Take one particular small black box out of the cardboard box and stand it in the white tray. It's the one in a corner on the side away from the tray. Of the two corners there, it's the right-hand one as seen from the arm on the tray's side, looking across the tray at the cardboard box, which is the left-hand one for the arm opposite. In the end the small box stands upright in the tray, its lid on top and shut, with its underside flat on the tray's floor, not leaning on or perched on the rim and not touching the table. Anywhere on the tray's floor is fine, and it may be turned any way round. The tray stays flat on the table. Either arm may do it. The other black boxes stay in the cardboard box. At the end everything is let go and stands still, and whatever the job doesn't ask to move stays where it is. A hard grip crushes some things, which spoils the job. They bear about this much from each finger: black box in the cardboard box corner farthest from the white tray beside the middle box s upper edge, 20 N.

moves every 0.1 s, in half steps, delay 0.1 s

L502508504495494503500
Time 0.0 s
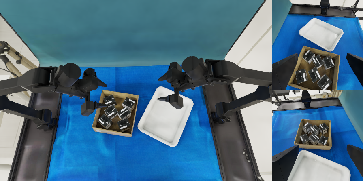C563 R523664331421561508511500599087 L470664326576565506508499400087

L503516505492488506500
L507532514481474513500
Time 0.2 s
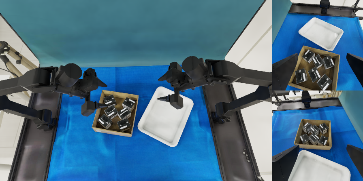C563 R523664331421561508511500599086 L470664326576565505508499400087

L509548521473464519500
L507560525468452522495
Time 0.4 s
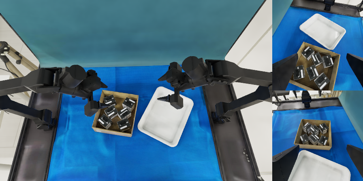C563 R523664331421561508511500599086 L471669327571570508520491402087

L506564527468446525495
L503566527469440523500
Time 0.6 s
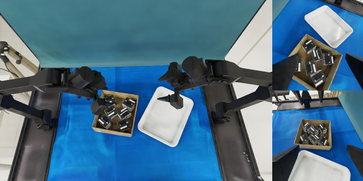C563 R523664331421561508511500599086 L471674330565575511532485407083

L499566528473440522500
L495566527477438520500
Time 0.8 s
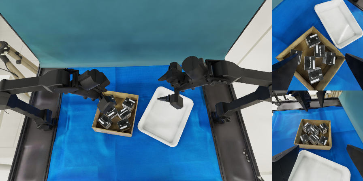C563 R523664331421561508511500599086 L471681333556582515552479417082

L492562527480436520500
L489560528484434521493
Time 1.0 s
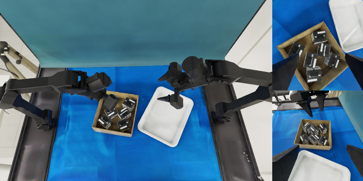C563 R523664331421561508511500599086 L470688335546587519570478432082

L486560528489434519493
L485558527493432518500
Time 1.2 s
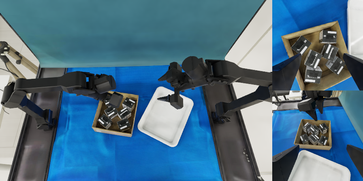C563 R523664331421561508511500599086 L468696339531592525588482457074

L482556527496432517500
L479554527501430517495
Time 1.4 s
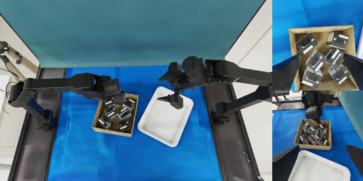C563 R523664331421561508511500599086 L465702341518594529597488479075

L478552528505432515500
L478546526511436512500
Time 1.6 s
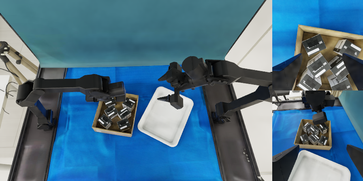C563 R523664331421561508511500599086 L463707343505594532600494503070

L479542521512442510500
L484528515510460506500
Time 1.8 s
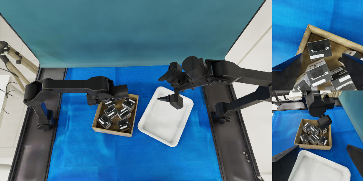C563 R523664331421561508511500599086 L460712346493593536597498524070

L492516509507474504500
L498506506503490503500
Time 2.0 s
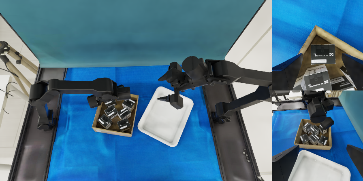C563 R523664331421561508511500599086 L458714347486591538593499536070

hold
hold
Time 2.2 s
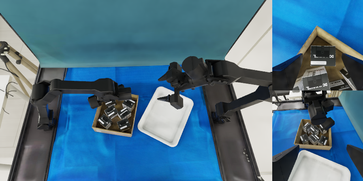C563 R523664331421561508511500599086 L458715347484591538592500540070

hold
hold
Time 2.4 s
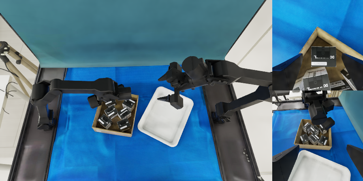C563 R523664331421561508511500599086 L458715347484591538592500539070

hold
L504514501
L508530499
L508546499
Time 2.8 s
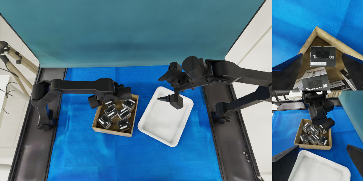C563 R523664331421561508511500599086 L458716347484591538592500539070

L506552500501502498500
L504548501
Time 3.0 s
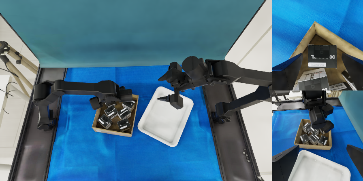C563 R523664331421561508511500599086 L459721347484591538592500539070

L503540500
L502528501500502500495
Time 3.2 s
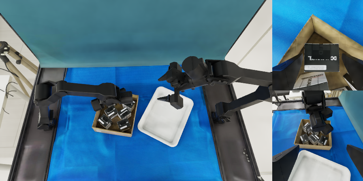C563 R523664331421561508511500599086 L460726347485591539592498539070

L499522502500502500495
L500510500500500500495
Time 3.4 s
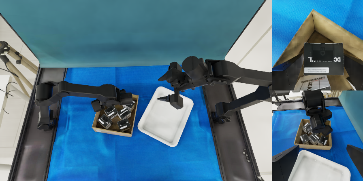C563 R523664331421561508511500599086 L459728347485591539592499538064

L498504499500500500495
L500500500500500500495
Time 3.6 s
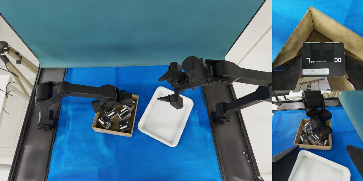C563 R523664331421561508511500599086 L459729347485591539593499538061

L500500500500500500495
L500500500500500500495
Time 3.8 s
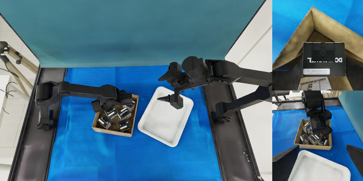C563 R523664331421561508511500599086 L459729347485591539593499538058

L503500500501500498495
L500500500500500500507
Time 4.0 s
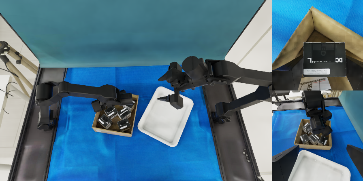C563 R523664331421561508511500599086 L459729347485591539593499538057

hold
hold
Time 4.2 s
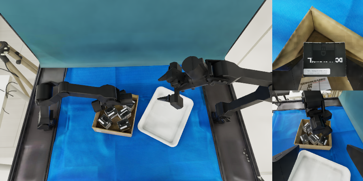C563 R523664331421561508511500599086 L459729347485591539593499538057

hold
R508498499 L500488500
R520496499 L498474499
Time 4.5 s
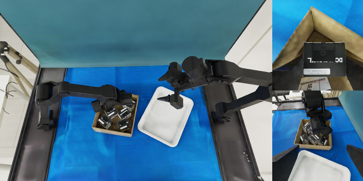C563 R523664331421561508511500599086 L459729347485591539593499538057

R541494496 L498450499
R555492495 L498430499
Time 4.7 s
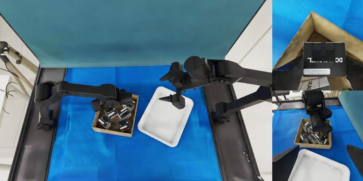C563 R524664331421561508511500599086 L459727347485591539593499538057

R569490494 L504414498498518499500
R575486493 L510408495498534499500
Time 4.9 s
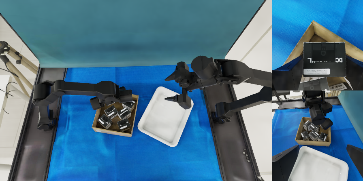C563 R531662331421561508511500599086 L459718347486591539593499537057

R575486493 L537430482500554500500
R572490494 L559454472501562498500
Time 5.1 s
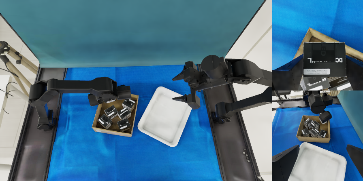C563 R539661330421561508511500599086 L462710347492591540597499523057

R561490494 L574478466503566500500
R551492496 L578490465506568500500
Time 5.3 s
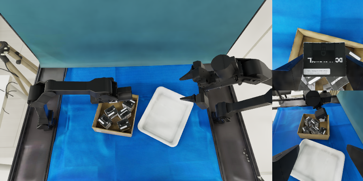C563 R544660330421561508511500599086 L467706345499591541600498506057

R534494498 L578498465506568500500
R524496497 L580498463507568498500
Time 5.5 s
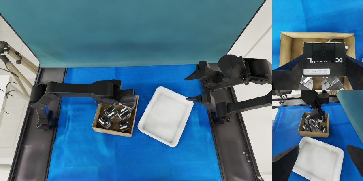C563 R551659329421561508511501599086 L477705341511591541597498477057

R513496498 L580496463507566498500
R504498501 L580496463505566497500
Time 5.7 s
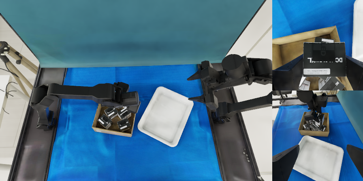C563 R552658329421561508511501599086 L485705338522590538589498455057

L581496462504568498500
L580496463504568498500
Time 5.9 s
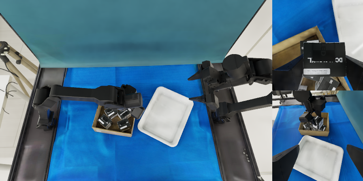C563 R553658329421561508511501599086 L494705334531589533576498435057

L578500462504566498500
L578504462504566498500
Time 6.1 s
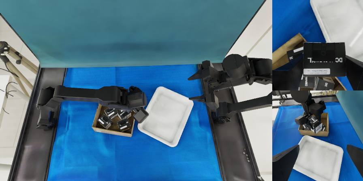C563 R553658329421561509511501599086 L500705331536589528564498423057

L575514462504568498500
L574522464504568498500
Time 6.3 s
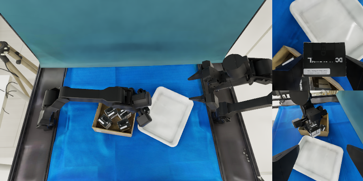C563 R553658329421561509511501599086 L511706326544588517539498408057

L566532467504558498500
L560536470504550498500
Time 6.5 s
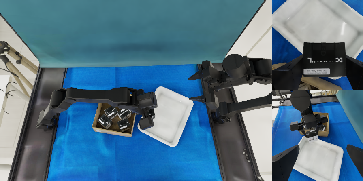C563 R553658329421561508511501599086 L518709323547588507517499401057

L544530480501528498500
L530518484498512499500
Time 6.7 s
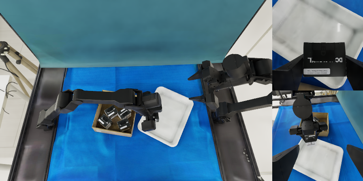C563 R553658329421561508511501599086 L524713320548588500502499400057

L514508493
L504502498
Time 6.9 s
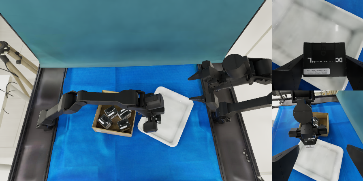C563 R553658329421561508511501599086 L526714319548588498499499400057

hold
hold
